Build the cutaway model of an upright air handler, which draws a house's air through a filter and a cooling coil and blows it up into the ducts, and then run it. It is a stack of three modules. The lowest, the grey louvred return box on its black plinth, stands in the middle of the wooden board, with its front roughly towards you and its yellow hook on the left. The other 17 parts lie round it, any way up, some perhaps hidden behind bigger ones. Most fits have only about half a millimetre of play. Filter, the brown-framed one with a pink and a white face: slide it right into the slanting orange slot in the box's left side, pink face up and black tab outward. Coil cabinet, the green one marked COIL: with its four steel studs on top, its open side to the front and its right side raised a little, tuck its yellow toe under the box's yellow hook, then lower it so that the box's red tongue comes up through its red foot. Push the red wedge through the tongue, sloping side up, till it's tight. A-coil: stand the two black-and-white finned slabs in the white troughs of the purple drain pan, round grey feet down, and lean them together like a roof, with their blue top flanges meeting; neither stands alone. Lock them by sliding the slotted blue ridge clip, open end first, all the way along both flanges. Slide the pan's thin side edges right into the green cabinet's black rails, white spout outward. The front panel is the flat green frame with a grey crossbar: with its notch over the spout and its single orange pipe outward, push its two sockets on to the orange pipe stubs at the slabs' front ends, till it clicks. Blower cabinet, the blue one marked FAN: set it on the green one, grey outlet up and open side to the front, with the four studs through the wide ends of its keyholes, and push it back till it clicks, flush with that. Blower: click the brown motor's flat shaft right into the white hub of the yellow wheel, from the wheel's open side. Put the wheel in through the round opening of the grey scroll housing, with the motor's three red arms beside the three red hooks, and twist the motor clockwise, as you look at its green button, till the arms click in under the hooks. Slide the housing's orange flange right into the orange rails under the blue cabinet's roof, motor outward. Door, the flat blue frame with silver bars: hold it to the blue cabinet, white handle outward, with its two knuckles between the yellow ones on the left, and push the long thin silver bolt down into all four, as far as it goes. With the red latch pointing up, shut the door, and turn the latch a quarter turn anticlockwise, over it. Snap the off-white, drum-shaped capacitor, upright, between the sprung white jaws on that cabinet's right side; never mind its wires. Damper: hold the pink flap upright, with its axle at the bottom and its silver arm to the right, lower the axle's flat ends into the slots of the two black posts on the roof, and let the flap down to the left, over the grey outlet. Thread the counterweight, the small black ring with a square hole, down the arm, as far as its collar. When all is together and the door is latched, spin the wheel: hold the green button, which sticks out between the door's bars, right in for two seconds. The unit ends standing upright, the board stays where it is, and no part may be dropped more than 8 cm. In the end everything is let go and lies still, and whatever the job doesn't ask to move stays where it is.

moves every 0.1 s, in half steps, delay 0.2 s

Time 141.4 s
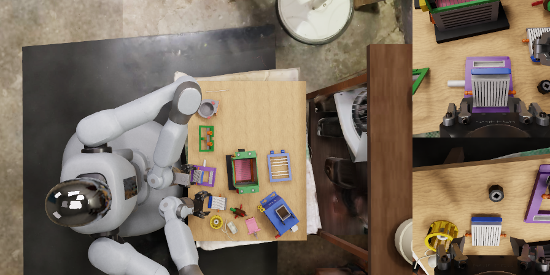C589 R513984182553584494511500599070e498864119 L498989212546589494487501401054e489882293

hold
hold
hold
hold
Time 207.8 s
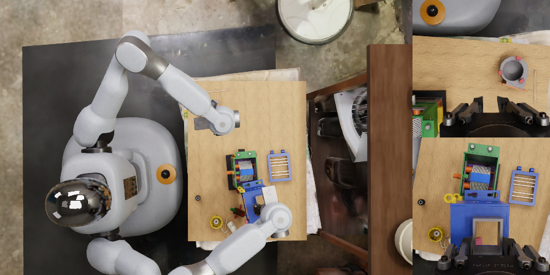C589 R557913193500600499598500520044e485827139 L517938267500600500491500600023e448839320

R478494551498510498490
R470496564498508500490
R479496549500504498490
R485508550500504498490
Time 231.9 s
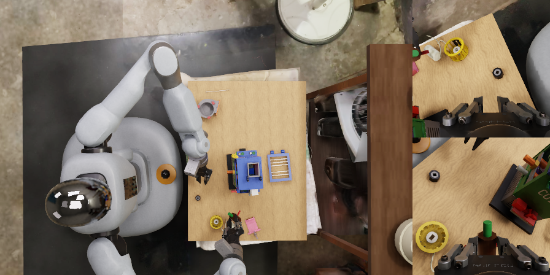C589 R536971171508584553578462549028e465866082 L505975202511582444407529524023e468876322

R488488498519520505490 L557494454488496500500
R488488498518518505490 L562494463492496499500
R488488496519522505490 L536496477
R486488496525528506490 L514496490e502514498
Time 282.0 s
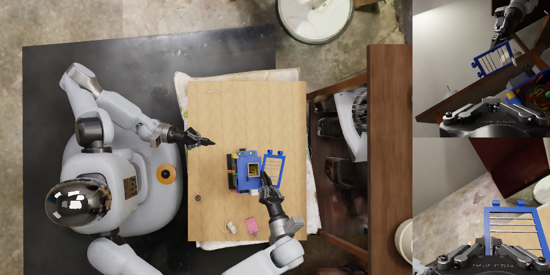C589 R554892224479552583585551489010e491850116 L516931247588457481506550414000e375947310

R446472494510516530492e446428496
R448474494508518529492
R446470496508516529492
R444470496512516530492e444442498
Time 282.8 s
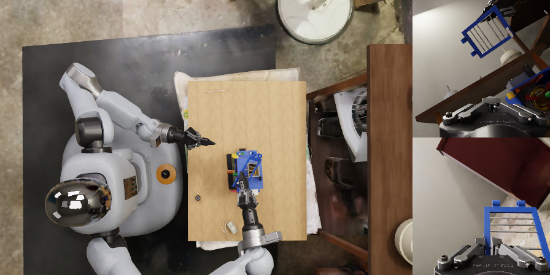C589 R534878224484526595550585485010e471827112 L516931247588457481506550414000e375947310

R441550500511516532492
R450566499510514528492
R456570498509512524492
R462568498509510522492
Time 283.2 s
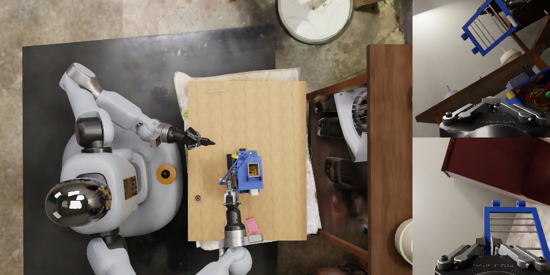C589 R524883225492514599530595489010e465825108 L516931247588457481506550414000e375947310

R468574499507508519492
R474574500506508517492
R476574500506508517492e527560468
R482550499504504511492e517554466
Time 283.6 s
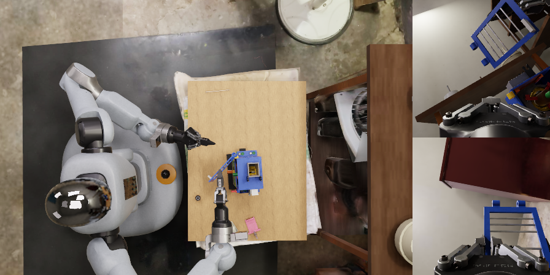C589 R518896225497507600517598493010e468831104 L516931247588457481506550414000e375947310

R484548500505502509492
R488560500505502507492
R484576500503504508492e530572476
R490552499501504506492e513562469
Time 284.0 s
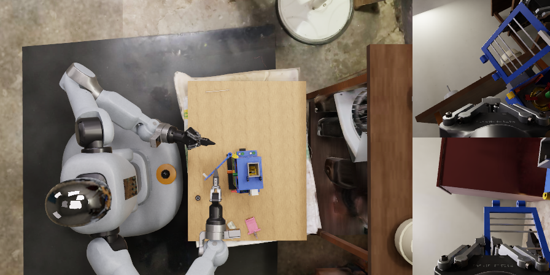C589 R515908225500504600510599496010e473840100 L516931247588457481506550414000e375947310

R496542499503502505492
R500548502
R502554500e518556488
R500544500e509556481
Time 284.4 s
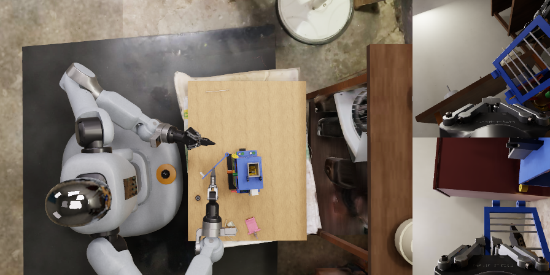C589 R513919225502503600507600497010e477851097 L516931247588457481506550414000e375947310

R504532499
R502520498
R504514499e499526490
R508512501e500530488
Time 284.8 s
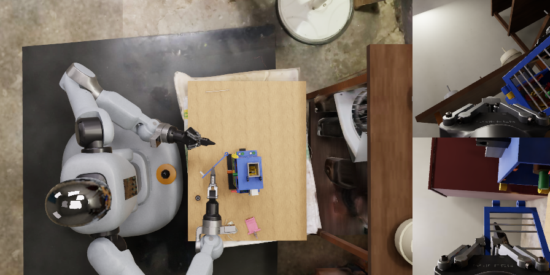C589 R514927225502503600506600497010e480859096 L516931247588457481506550414000e375947310

R512512500
R508512499
R506512499
R506512501e499524492
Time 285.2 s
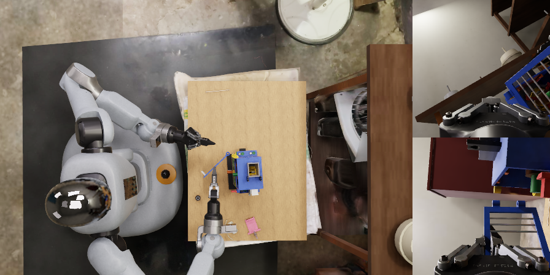C589 R515929225502503600506600497010e480863095 L516931247588457481506550414000e375947310

R506512501e496528487
R506506499
R502504498
hold
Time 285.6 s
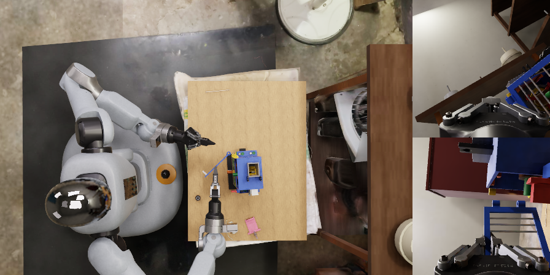C589 R516931225502503600506600497010e480866094 L516931247588457481506550414000e375947310

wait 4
R502500500
R504502499498500498492
R506502499497500493492e490510488
R508502497495500491492e488512486
R509498495497502492492
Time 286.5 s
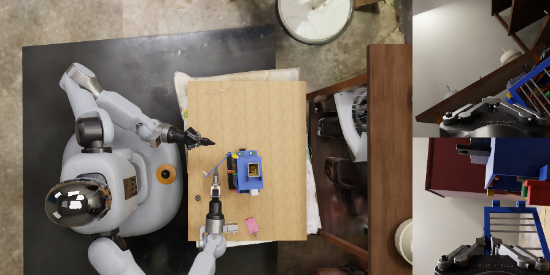C589 R517932225502504600508600496010e480867094 L516931247588457481506550414000e375947310

R507502497
R502504500
hold
hold
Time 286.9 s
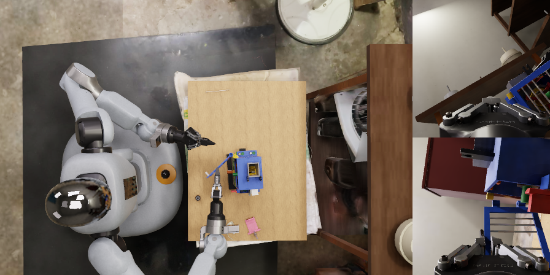C589 R518933224503506600512599494010e479868092 L516931247588457481506550414000e375947310

R502500500501498504492
R506500499503498508492
R508500497504500511492e497520493
R508500497504502511492e495524491
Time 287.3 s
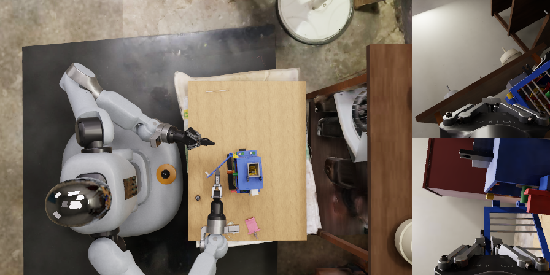C589 R519933224502505600510599495010e479869092 L516931247588457481506550414000e375947310

R509498493506502511491
R509500493504500511492
R511500494503500507492
R511502496
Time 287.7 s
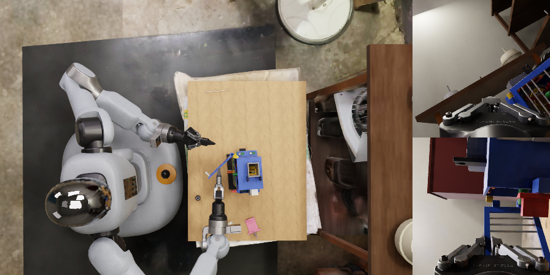C589 R520932224502501600503600499010e479872091 L516931247588457481506550414000e375947310

R511502496
R510500497500500502492
R506500499
Re497508495
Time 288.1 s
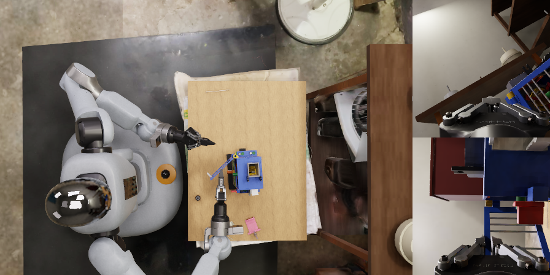C589 R522932223502500600501600500010e479872092 L516931247588457481506550414000e375947310

Re495508495
hold
hold
hold
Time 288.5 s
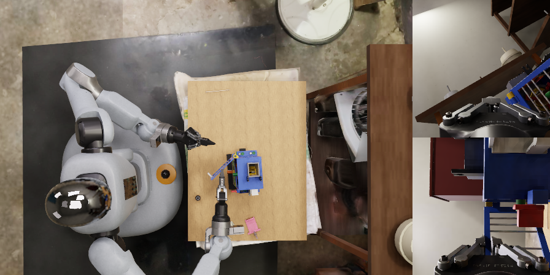C589 R523932223502500600500600500010e479873091 L516931247588457481506550414000e375946311

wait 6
L498510512516504502519
L495522521532508505519
L496526530538510506516
L494528529538512506505
L494528529540510506500
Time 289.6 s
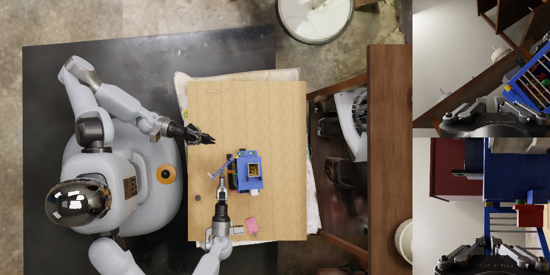C589 R523932223502500600500600500010e479873091 L515934250588462472502562422016e376939318

L496530530540510506500
L494530529540510506500
L493530531539510508500e515410547
L494532529539510508500e520408541
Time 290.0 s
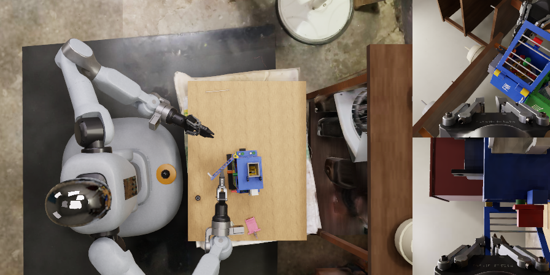C589 R523932223502500600500600500010e479873091 L514940255587475457494581441019e378922331

L496528530540510506500
L496530530540510506500
L494530529540512506500
L494532529539512508500
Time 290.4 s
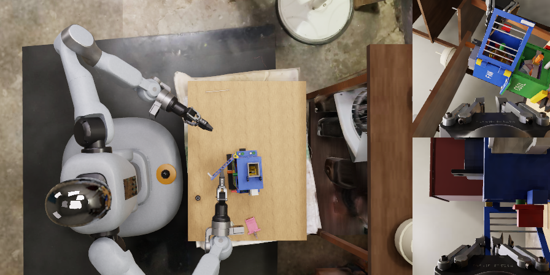C589 R523932223502500600500600500010e479873091 L513946262584493446486593467019e382903339

L493532531539510508500
L496524538538508506500
L499522536538508504500
L499522534538508504500
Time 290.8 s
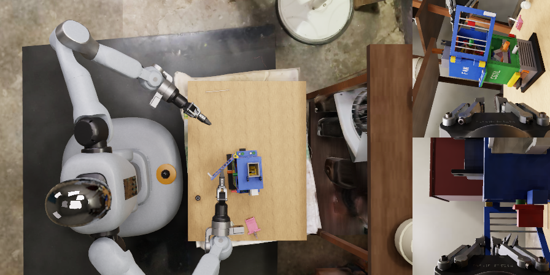C589 R523932223502500600500600500010e479873091 L511953267579515440479598496019e381894340

L497524534536508505500
L495522532536510505500
L495522532538510506500
L497522532538510504500
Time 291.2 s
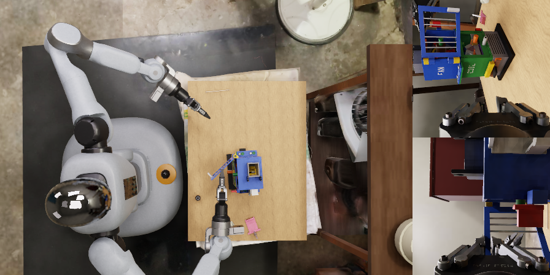C589 R523932223502500600500600500010e479873091 L510959274574534442476594525019e375895338

L496522528538510504500
L496524528538510506500
L496522526536512505500
L496524528538512506500
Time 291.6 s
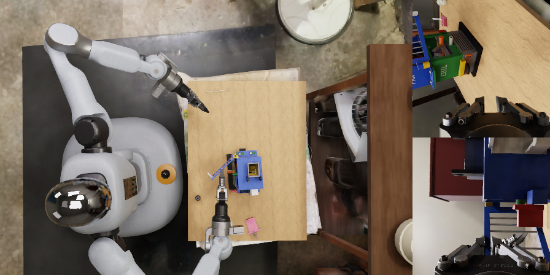C589 R523932223502500600500600500010e479873091 L509966281568553449475582552019e375895338

L494526527538510506500
L495522523538510506500
L494524525537512507500
L495524523536512505500
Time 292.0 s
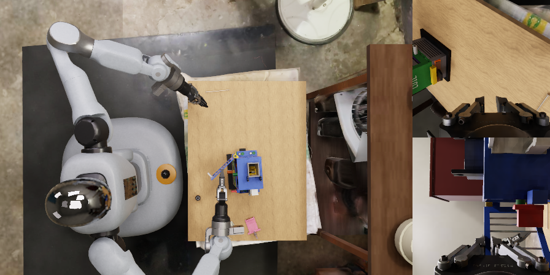C589 R523932223502500600500600500010e479873091 L508971288562569462476563574019e378893339

L494526525538512506500
L494526525537512507500
L495524523537512507500
L495524521534510505500
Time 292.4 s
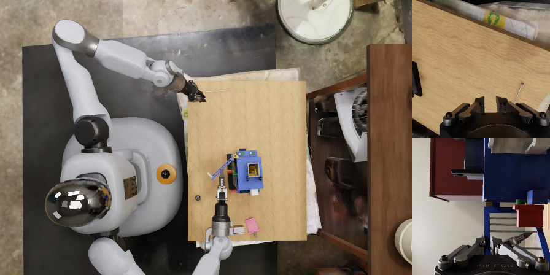C589 R523932223502500600500600500010e479873091 L507977295556580478480539590019e383891341

L494522515528510504500
L492520513521508505500
L495512505512504504500
L495510503510504503500
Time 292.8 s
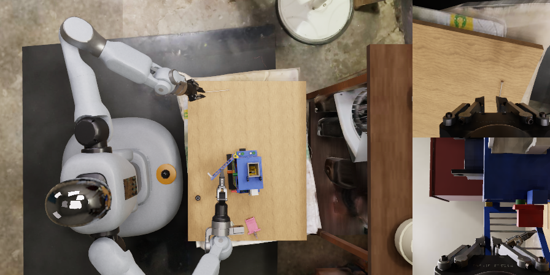C589 R523932223502500600500600500010e479873091 L506981301552585494485516598019e390888343

L495512505512504502500
L495512505512504502500
L493512503510504503500
L497508506510502503500
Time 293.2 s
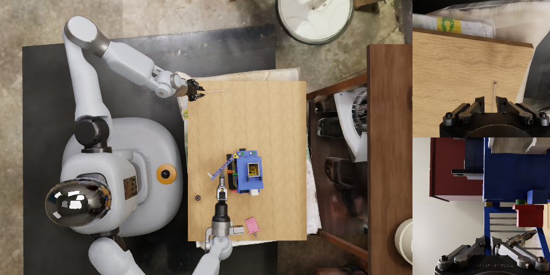C589 R523932223502500600500600500010e479873091 L506983302551586500487507599019e393887344

L497508506512502502500
L495508503510504501500
L494508497
L496504497
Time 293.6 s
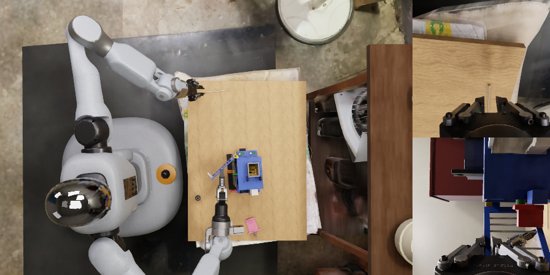C589 R523932223502500600500600500010e479873091 L506984304550587506489500599019e396886344

L498502498
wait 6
L508516501
L516528502
L515532506
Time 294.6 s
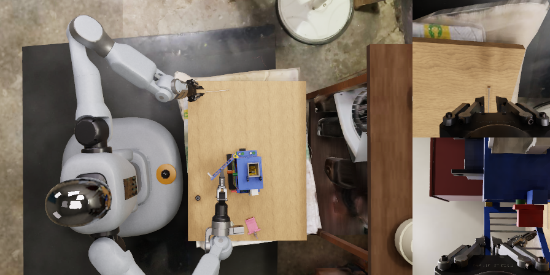C589 R523932223502500600500600500010e479873091 L506986304549587506490498599019e398885345

L509520505
L508516503
L510516501
L508516503
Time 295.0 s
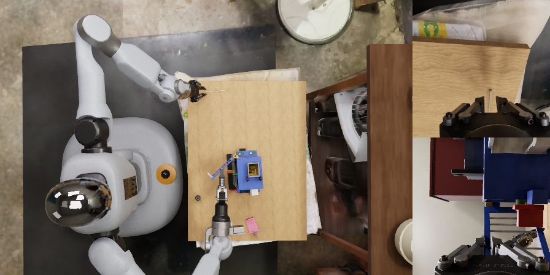C589 R523932223502500600500600500010e479873091 L508990304549587507490498599019e404884345

L505514505
L506512503
L506510503
L508510503
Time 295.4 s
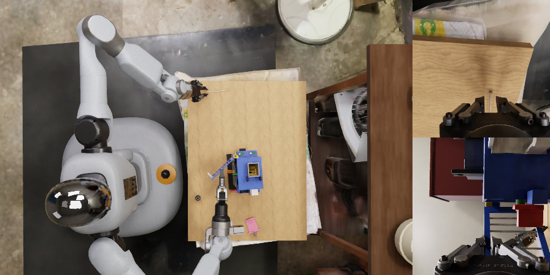C589 R523932223502500600500600500010e479873091 L510993304549587507490498599019e408883345

L506506503
L502504502500500500490
L500504500498500500490
L500504500498500500484
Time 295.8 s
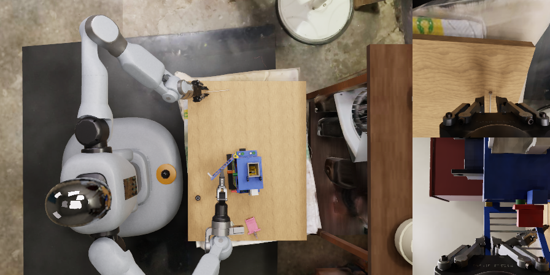C589 R523932223502500600500600500010e479873091 L511994305549587507490498599017e410882345

L499504504500498500490
L499502504
hold
hold
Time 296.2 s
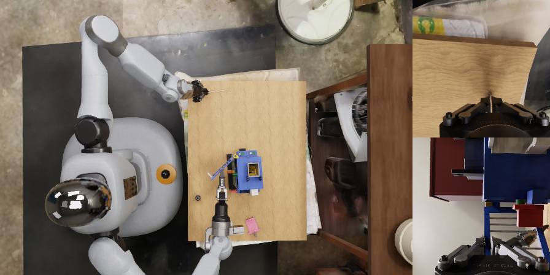C589 R523932223502500600500600500010e479873091 L511995304549587506490499599004e410882345

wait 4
L500468498498498502497
L501434494495496503497
L518412470487488508497
L529412454478482513497
L538416451478482513497
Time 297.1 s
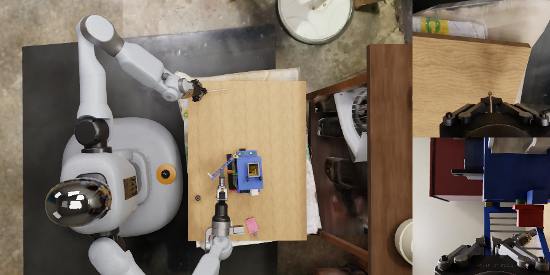C589 R523932223502500600500600500010e479873091 L509989304544590505485502599004e408882345

L534426459478480513497
L532430458478480515497
L532432460478480515497
L534432459478480515497
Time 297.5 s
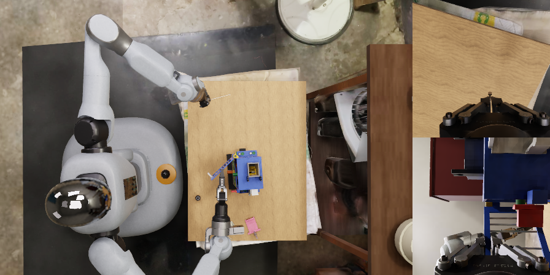C589 R523932223502500600500600500010e479873091 L512975293531595494469516594004e416877345

L532432458478478515497
L532432460478478515497
L530434460478478515497
L530434460478478515497
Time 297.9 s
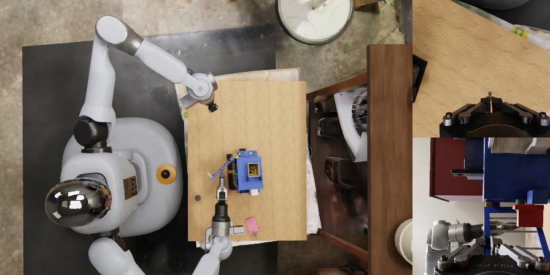C589 R523932223502500600500600500010e479873091 L515963283519596481452526584004e425870342

L530434458478478515497
L530434458478478515497
L528436458477478517497
L528436460477478517497
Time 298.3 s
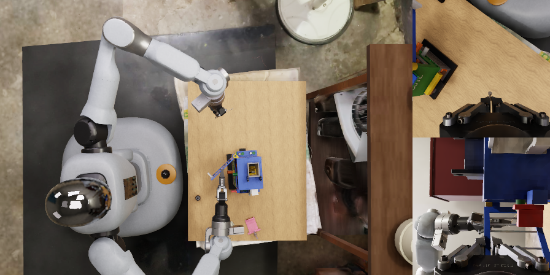C589 R523932223502500600500600500010e479873091 L519951273509594466435531569004e432865339

L528436460478478515497
L528436458478476515497
L527436455477478517497
L525436455477478517497
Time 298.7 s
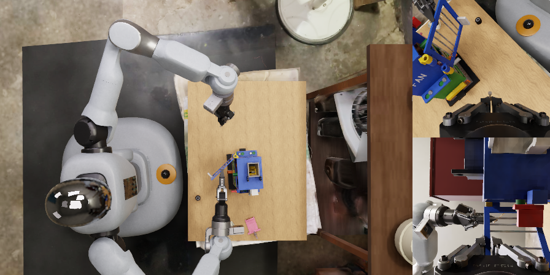C589 R523932223502500600500600500010e479873091 L523939264503587451420531551004e438861337

L524438457477478517497
L522440457477478517497
L523440455477478517497
L521440455475478519497
